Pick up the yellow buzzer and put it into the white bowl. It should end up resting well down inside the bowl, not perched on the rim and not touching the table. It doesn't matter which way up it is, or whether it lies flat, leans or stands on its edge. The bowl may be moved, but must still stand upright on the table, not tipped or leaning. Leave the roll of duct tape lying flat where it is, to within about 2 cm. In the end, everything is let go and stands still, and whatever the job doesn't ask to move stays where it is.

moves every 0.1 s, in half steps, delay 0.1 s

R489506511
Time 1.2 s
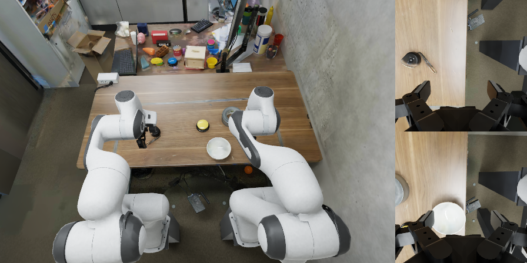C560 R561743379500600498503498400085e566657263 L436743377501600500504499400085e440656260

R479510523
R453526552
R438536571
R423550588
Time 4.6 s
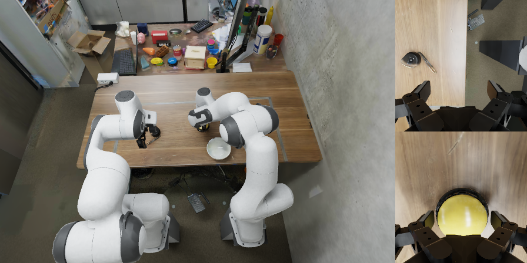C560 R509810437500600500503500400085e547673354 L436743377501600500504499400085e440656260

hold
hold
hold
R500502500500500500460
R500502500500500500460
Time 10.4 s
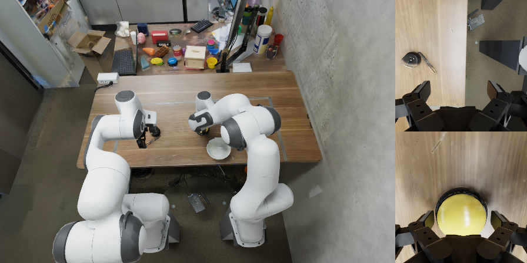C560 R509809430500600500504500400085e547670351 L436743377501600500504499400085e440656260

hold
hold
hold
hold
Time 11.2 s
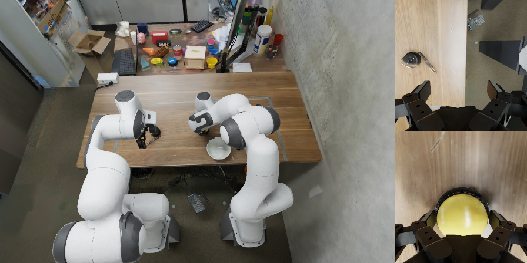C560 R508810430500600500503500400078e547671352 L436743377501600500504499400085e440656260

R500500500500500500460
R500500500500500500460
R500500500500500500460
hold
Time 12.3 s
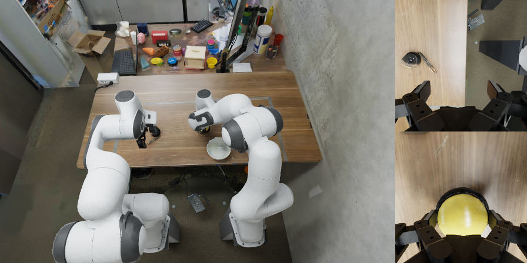C560 R509803429501600501503501400075e548666346 L436743377501600500504499400085e440656260

R531428440
R540432428
R549452412
R551468409
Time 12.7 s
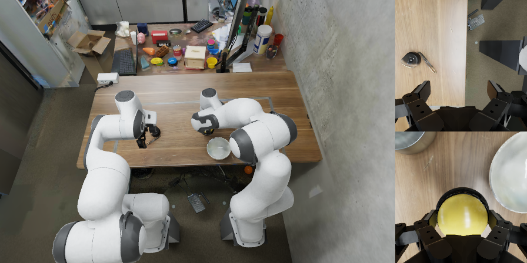C560 R516789417501600501503501400075e553656331 L436743377501600500504499400085e440656260

R551490405
R551500407500498502490
R544510420
R537514436
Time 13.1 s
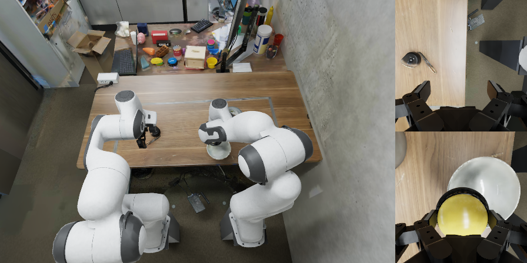C560 R526787399500600500503500400075e557650315 L436743377501600500504499400085e440656260

R522514459
R515510473
R507502490
R502498496
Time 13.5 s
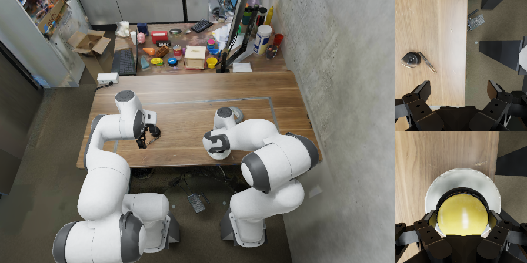C560 R531790391500600500504500400075e558649309 L436743377501600500504499400085e440656260

hold
hold
R500510500
R500522500
R500544500
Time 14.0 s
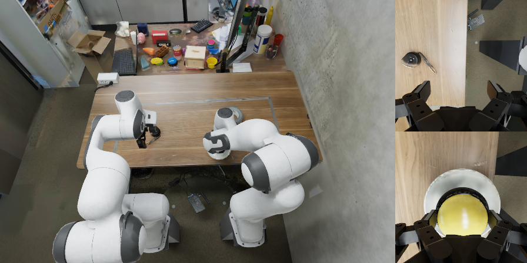C560 R531791390500600500504500400075e558650310 L436743377501600500504499400085e440656260

R502556502
R502550502
R500536502
R500520502
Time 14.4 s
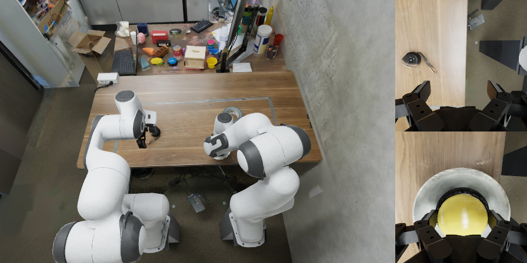C560 R531801390500600500504500400075e556652320 L436743377501600500504499400085e440656260

R500516502
R500516502
R500514504
R500508502
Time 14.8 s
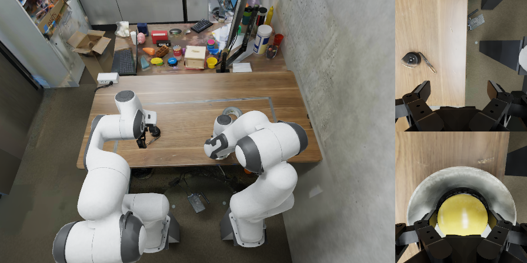C560 R531805390500600500504500400075e556653324 L436743377501600500504499400085e440656260

R502502502
hold
hold
R500498500500502500514
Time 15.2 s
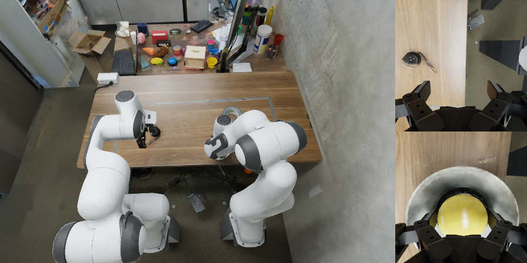C560 R531806390500600500504500400075e555653325 L436743377501600500504499400085e440656260

R500498500500502500510
R500498500500500500510
R500496500
R500488498
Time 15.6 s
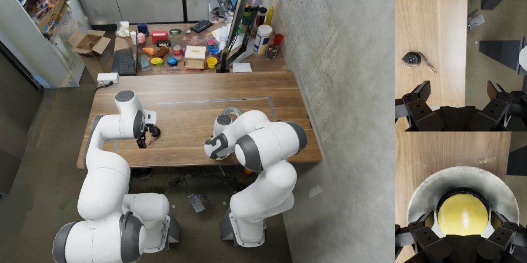C560 R531805390500600500503500400085e556653324 L436743377501600500504499400085e440656260

R500478500
R500456498
R500440498
R500416496
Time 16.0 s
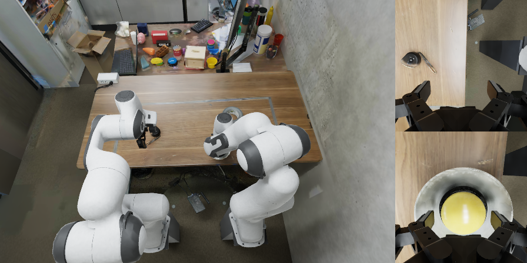C560 R531799391500600500503500400085e557651318 L436743377501600500504499400085e440656260

R498404496
R498410496
R496422498
R498452498
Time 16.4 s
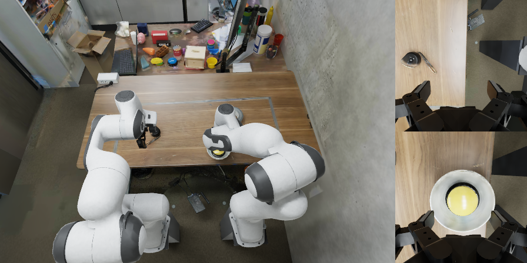C560 R531781390500600501503501400085e559649300 L436743377501600500504499400085e440656260

R498468498
R498488498
hold
hold
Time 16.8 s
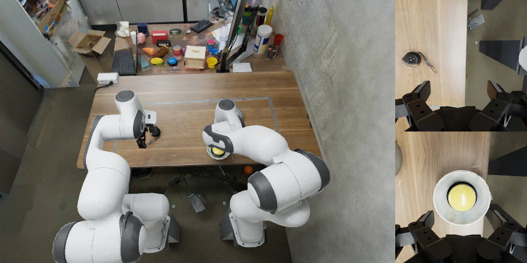C560 R531775390500600500503500400085e561649295 L436743377501600500504499400085e440656260

hold
hold
hold
hold
hold
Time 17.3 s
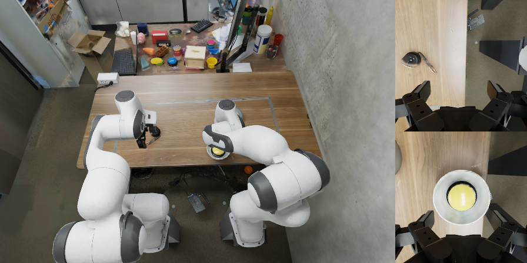C560 R531775390500600500503500400085e561649295 L436743377501600500504499400085e440656260

hold
hold
hold
hold
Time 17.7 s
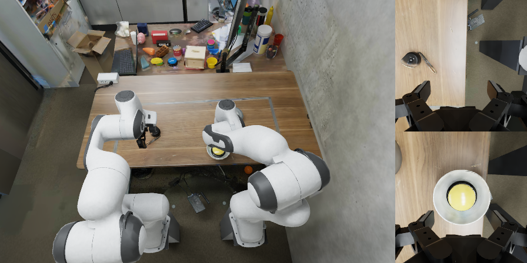C560 R531775390500600500503500400085e561649295 L436743377501600500504499400085e440656260

hold
hold
hold
hold
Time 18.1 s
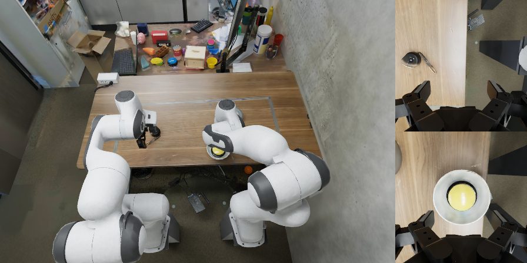C560 R531775390500600500503500400085e561649295 L436743377501600500504499400085e440656260

done
